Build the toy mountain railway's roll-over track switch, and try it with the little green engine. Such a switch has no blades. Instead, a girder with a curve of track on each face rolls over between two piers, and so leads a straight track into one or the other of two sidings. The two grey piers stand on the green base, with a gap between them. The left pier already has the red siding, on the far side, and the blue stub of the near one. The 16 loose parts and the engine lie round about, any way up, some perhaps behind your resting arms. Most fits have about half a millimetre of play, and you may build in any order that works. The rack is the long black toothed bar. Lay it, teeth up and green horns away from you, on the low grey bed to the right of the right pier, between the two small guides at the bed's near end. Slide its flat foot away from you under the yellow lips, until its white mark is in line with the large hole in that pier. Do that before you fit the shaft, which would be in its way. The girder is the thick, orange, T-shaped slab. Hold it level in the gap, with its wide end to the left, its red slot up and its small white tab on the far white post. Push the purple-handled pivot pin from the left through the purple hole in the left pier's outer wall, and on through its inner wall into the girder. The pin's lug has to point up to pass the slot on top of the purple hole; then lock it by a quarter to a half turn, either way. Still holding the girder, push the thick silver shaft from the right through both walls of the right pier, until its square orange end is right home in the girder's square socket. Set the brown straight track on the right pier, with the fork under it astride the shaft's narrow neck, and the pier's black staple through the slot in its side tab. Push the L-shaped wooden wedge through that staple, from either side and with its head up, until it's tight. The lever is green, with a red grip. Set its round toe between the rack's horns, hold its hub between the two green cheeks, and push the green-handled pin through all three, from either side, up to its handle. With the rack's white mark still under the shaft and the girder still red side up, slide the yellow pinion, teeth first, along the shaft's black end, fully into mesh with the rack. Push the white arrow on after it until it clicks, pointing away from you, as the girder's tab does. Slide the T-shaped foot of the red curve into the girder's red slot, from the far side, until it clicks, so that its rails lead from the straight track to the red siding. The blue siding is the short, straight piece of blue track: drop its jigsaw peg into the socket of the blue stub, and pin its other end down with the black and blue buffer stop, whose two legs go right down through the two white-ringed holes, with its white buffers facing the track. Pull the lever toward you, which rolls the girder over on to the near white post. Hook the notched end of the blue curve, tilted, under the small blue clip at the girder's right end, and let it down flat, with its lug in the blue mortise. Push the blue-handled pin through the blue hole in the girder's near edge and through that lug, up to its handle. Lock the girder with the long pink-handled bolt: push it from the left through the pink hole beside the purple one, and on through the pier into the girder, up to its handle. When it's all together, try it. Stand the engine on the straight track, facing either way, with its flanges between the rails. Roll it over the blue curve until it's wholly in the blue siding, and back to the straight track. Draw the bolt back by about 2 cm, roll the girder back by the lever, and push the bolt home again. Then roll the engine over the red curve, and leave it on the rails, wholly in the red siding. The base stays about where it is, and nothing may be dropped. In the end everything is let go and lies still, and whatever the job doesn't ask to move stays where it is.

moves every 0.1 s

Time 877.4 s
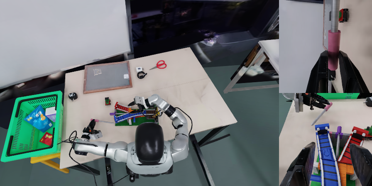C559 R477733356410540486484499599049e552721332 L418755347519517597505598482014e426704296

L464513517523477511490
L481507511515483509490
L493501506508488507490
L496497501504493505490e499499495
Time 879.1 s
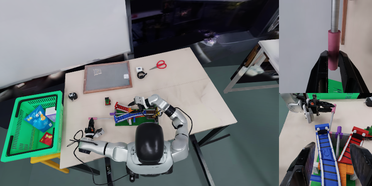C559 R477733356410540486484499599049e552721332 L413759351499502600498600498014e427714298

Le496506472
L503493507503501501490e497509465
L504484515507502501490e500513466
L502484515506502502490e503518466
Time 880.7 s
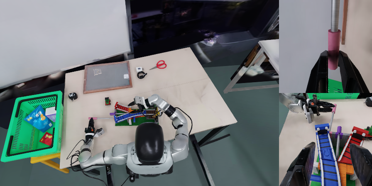C559 R477733356410540486484499599049e552721332 L413758352499501600497600499014e428723280

hold
hold
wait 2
L502500499500499499490
L503500498
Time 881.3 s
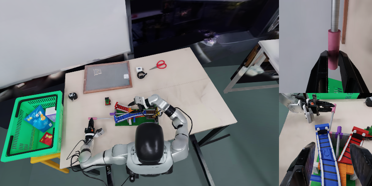C559 R477733356410540486484499599049e552721332 L413759351499501600497600499014e428723280

L504500499
L505499501
L505499501
L506500500
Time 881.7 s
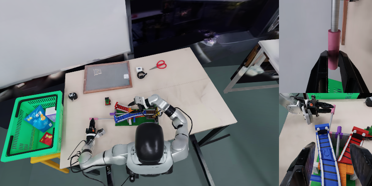C559 R477733356410540486484499599049e552721332 L415759351499501600497600499014e428723279

L506500501
L507500501
L508501500
L508501500
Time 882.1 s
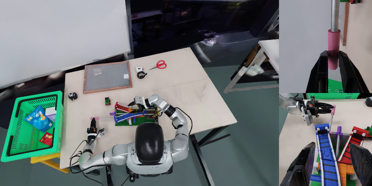C559 R477733356410540486484499599049e552721332 L417758351498499600497600501014e428722278

L506502500
L504503500
L501502500
L501502499
L501502499
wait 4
L502501500
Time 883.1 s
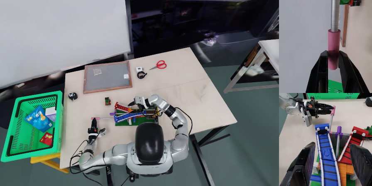C559 R477733356410540486484499599049e552721332 L418758351498500600497600500014e429722277

L503501500
L510501500
L516501500
L522500501
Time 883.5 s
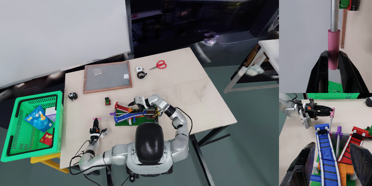C559 R477733356410540486484499599049e552721332 L422759351497501600499600499013e429723276

L523499502
L520498502
L517498501
L515498501
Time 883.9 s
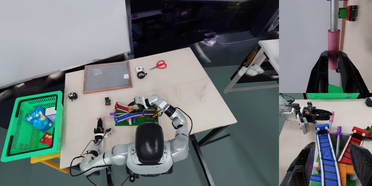C559 R477733356410540486484499599049e552721332 L428759351497501600499600499013e429724275

L514498501
L512498501
L511498501
L508499501
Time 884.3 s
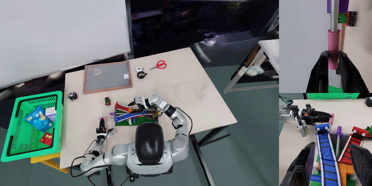C559 R477733356410540486484499599049e552721332 L431759351497501600499600499013e430724274

L509499501
L510499501
L510499501
L507499501
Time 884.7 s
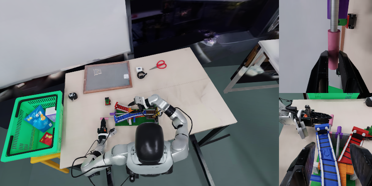C559 R477733356410540486484499599049e552721332 L433759351496500600498600499013e430725274

L505499501
L504499501
L504499501
L503499501
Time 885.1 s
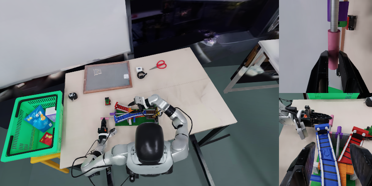C559 R477733356410540486484499599049e552721332 L434758351497501600498600499013e430725274

L502499500
hold
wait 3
L501500500
hold
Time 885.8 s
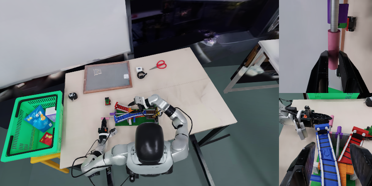C559 R477733356410540486484499599049e552721332 L434758351498500600498600499013e430725274

L503499500
L505499500
L507500501
L507500501
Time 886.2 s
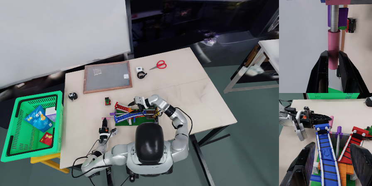C559 R477733356410540486484499599049e552721332 L436758351498500600498600500013e431726274

L508500501
L508499500
L506500501
L503500501
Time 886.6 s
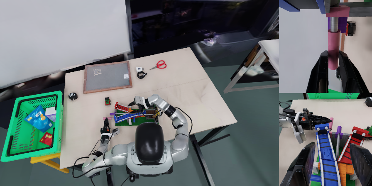C559 R477733356410540486484499599049e552721332 L438758351498500600498600499013e431727274

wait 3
L501499500
L502499500
L503499500
L503499500500501499490
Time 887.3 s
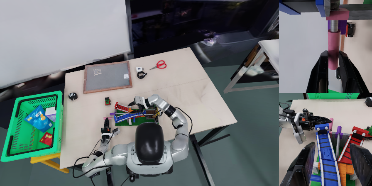C559 R477733356410540486484499599049e552721332 L439758352498501600498600499013e431727274

L505499500
L506499500
L507499500
L507499501
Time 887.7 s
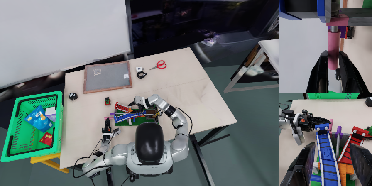C559 R477733356410540486484499599049e552721332 L441758352498501600499600499013e432727274

L507499501
L507499500
L506499500
L503499500
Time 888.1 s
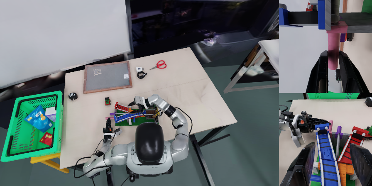C559 R477733356410540486484499599049e552721332 L442758352498501600498600499014e432728273

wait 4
L500499500
L500499500501500500517
L500500500501500500517
L500500500500500500513
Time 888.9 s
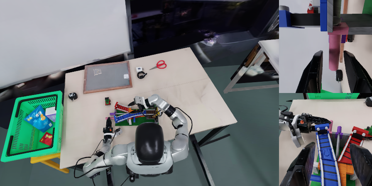C559 R477733356410540486484499599049e552721332 L443758352499500600499600500028e432728273

hold
hold
hold
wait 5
R512495500497504499481
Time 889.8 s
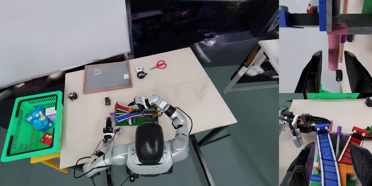C559 R478733357410541486485500599045e553721332 L443758352499501600499600499029e432728274

R524491501495507499481
R541484500490511499489
R550480500486514499500
R558479500483517500500
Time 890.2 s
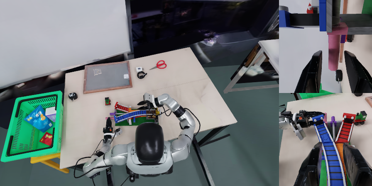C559 R494729359410543497502511599030e564719328 L443758352499501600499600499029e432728274

R560480499481518501500
R563483499481519501500
R564485499481519502500
R565491500482519503500
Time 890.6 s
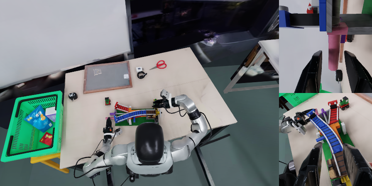C559 R517725360411544510526532591030e577714319 L443758352499501600499600499029e432728274

R565494502483519504500
R567502505484520505500
R567507506485520505500
R561513506488518505500
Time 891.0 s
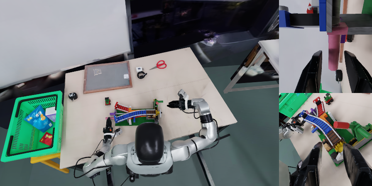C559 R540726361413544522544551574030e584711310 L443758352499501600499600499029e432728274

R556515508491517503500
R543515506494513502500
R534513505495510501500
R521509502497506500500
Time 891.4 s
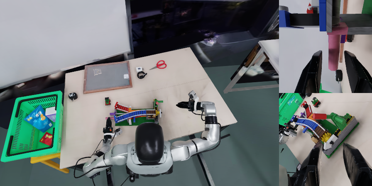C559 R554731363415543531552557564030e585711308 L443758352499501600499600499029e432728274

R512505501498503500500
R506501499
R505502500
R504501500
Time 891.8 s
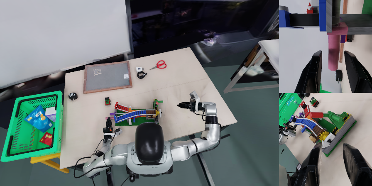C559 R555732364415543531552558563030e585711308 L443758352499501600499600499029e432728273

R504501500
R503500499
hold
hold
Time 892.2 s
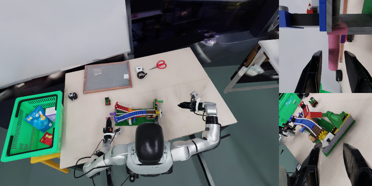C559 R556732363416544531553558562030e586710307 L443758352499501600499600499029e432728273

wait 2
L499500491
L499501481
L488498482500494500500
L477495490501489500500
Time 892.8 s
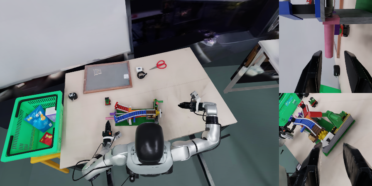C559 R556732363416544532553558562030e586710307 L441760346497503600499600497029e432726270

L457491501500480498507
L442492507498473495507
L434490511496468491500
L432488512495466488500
